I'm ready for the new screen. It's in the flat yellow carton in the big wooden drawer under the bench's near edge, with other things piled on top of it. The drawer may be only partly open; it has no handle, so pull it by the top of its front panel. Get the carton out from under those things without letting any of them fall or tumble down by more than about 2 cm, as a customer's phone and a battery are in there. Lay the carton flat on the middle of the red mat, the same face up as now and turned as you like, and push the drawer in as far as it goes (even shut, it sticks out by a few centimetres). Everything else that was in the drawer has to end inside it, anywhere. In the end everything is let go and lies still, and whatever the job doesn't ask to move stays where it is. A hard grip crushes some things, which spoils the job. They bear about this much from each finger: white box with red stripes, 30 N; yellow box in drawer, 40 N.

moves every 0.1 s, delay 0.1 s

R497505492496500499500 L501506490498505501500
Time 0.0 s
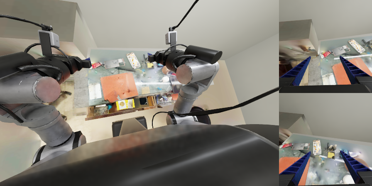C574 R544598338473557577595501532104e572595236 L438602319500559580600501499103e442596212

R494510485492501499500 L503512479496510502500
R489511480490501499500e510497508 L500516471495512503500e465490469
R488512478489501499500e515496510 L501517469495514503500e461487467
R489513477490500497495 L501519468494514504500
R489513477490500498495 L501518469494513503500
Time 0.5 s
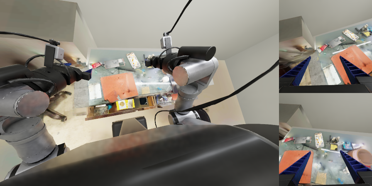C574 R540605329477570567595504529103e575594240 L440609307515565574597504478103e431592201

R488514477489501499495e506496512 L501517469494514503500
R489513478489501498500e510495516 L500517469494514503500
R490514477489500497500 L500518469495513503500
R488514477488501498500 L501518469495513503500
R490515478488500497500e543471538 L501518469494514503500
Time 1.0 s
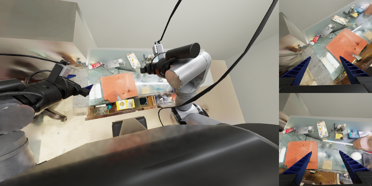C574 R534612316480583551596508525097e579591247 L442617291529573562588505452103e423586189

R492514479489499497500 L501518469494514503500
R490514477489500498494 L501518469494514503500
R491514477489501497494e509482524 L501518469494514503500
R491515478489501497495e504484522 L501518469494514503500
R490514479489500498500 L503519467494514503500
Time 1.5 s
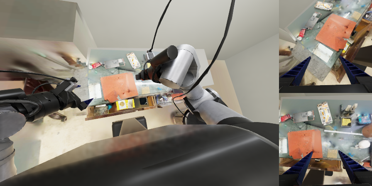C574 R529620304483593532597510522092e591580261 L443626276540580545571504430103e417580182

R491514477488501498500 L503519467494514503500
R491514476488502498500e494493513 L503518467493514503500
R492514477488501497500 L503518468493514503500
R492515477487501497500 L503518468494514503500e483481496
R492515476489501498493 L503518467494514503500e480478497
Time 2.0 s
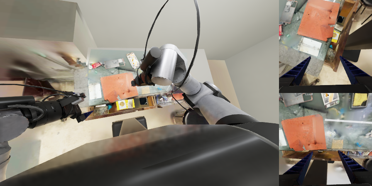C574 R524628291487599511598511517090e588578267 L445635260544586525550500413103e413574178

R493514476493502498493e498497505 L503518467494515503500
R493514474495502498494e500496505 L504517470493516502500
R495514476498501498500 L503518471493516503500
R495514475498502498500 L502518477495514503500e480485513
R494513473497502498500e496501501 L502518479495511502500e479483514
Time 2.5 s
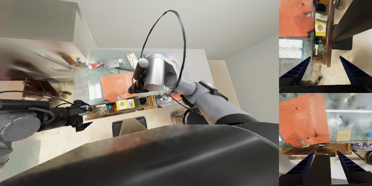C574 R521635279491600501599509512081e585578268 L446644244543590503524492403103e406568179

R495513474497502498494e497497505 L501523480497506501500
R496513475498501497494 L503528481
R496513474498501497494 L502531481
R495513473497502498500 L501533484
R497514473497503498500e495499504 L500534488
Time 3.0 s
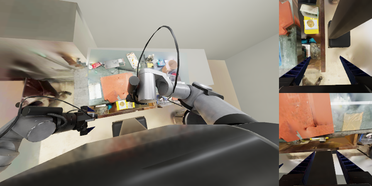C574 R518642266495600496600505508074e582580266 L447657235542591498517490402103e400562183

R497514473497502497500e495496508 L500534489
R498515477498501497494 L500528486
R496517476497503497494 L501522482
R498519477497502498500e494502499 L502512479
R498521479e496500502 L502504479
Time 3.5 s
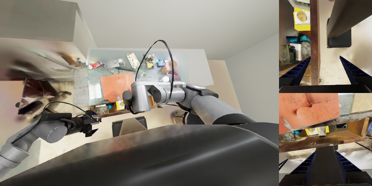C574 R516650252499600491600501502068e579582265 L448671229542591498517490402103e398562187

R500523483 L504500472e493486497
R500524483 L506500463e492482496
R500523485 L507500458497501500500
R500520488 L507501464
R500516491 L505500472
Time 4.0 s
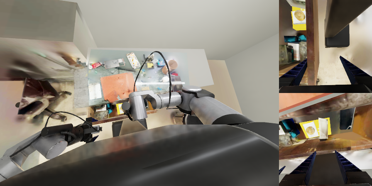C574 R515661244499600491600501502068e578584263 L450672216541591498516491402104e396556184

R500509495 L503500484e493492507
R500507496e497500502 L502500487e491492511
R499508496e497500501 L502500487
R500508496 L503500486
R500507497 L503499486
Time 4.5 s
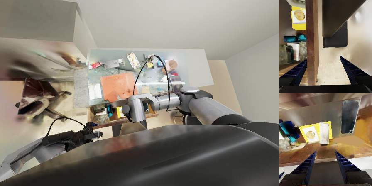C574 R515666242499600490600501502068e577585262 L451672210541591498516491402104e395553184

R500506497 L502500488e496496506
R500505497 L502500489e495496508
R499504497 L502500491
R499504497 L502500491
R499504497 L502500490
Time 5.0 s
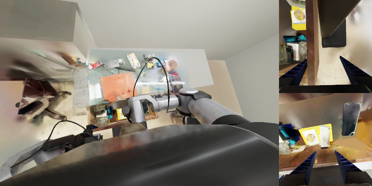C574 R515669240499600491600501502068e577586260 L452672205541591498516490402104e394552185

R500503498 L501500492
L501500495
L501500497
L501500497
L501500497
L501500497
L500500497
L500500497
R500506492500501499500 L500493505
R500512483 L499487513
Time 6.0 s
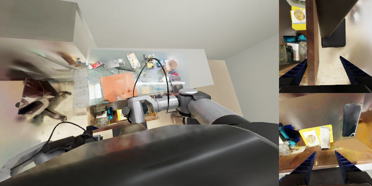C574 R515670240500600491600501502068e577586259 L452671204542591497517490402104e394551184

R501521484500501500495 L499476515
R502527491500501500495 L499469514
R503529497 L502468516
R501528499 L503471521501500502500
R502523500 L504479527502500503495
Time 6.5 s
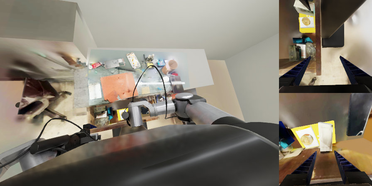C574 R515682234499600491600501501063e574589254 L452659209541591496517488402104e391544187

R502516500 L505487527502500503495
R501511500 L504492525
R500508501e498503493 L504493522502500502500
R501507500e499503494 L502494518
R500505500 L503495516
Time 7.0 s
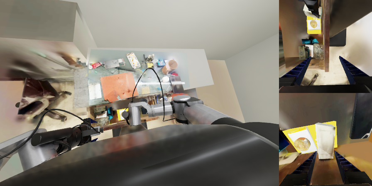C574 R515689234500600491600500501063e572591252 L454653219536593497518489402099e390545190

R500503501 L501496513501500501500
R500503500 L501497511
R500502500 L502498509
R500501500500500500460 L501499507
R500500500500500500460 L500499505
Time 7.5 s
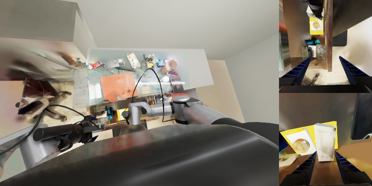C574 R515691234500600491600500501056e572591251 L455652222535593497518490402099e390547192

R500500500500500500460 L500499504
R500500500500500500460 L500499504
R500500500500500500460 L500499504
R500500500500500500460 L500499503
R500498500
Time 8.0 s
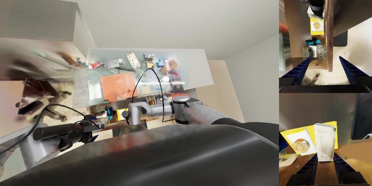C574 R515691234500600491600500501046e572591251 L455651223536593497519490402099e390547192

R500497500
R500495500
R501494501
R500495501
R500498502
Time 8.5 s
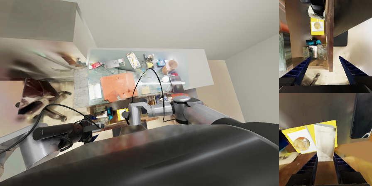C574 R515689234500600491600500501046e573591251 L455651224536593498519491402099e390547192

R500499502
R500499502
hold
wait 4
R512500502 L508504506500500502500
R524500504 L516507513499500503500
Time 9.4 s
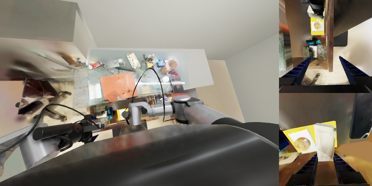C574 R516689235500600491600500501046e574590252 L455652224534594498519491402099e391549192

R531500505 L526508517500500502500
R529499503 L525509519500500503500
R529500503 L527509518499500503500
R527500502 L526510520500501503500
R525501502 L527512518500501503494
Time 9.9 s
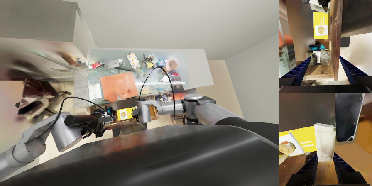C574 R531689238500600491600500500046e586587253 L467656233529596497519491402099e400569197

R524502502e520494493 L526513516499500503494
R522503501e518495492 L526515513
R520503502 L525518511498500501500
R516504502 L524522506497499501500
R515505502 L524523505
